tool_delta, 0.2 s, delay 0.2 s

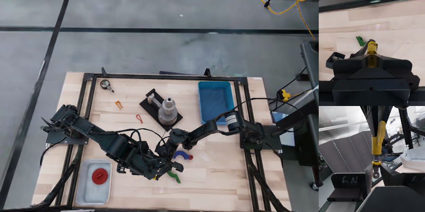R -11 876 78, -48 -10 -87, -83 38 41, 16. L -39 805 86, 34 92 -19, -93 35 7, 6. Camera 1031, 1 91 42, 100 -1 0

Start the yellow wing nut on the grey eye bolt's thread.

R500500500500500500484 L498499502500500500494
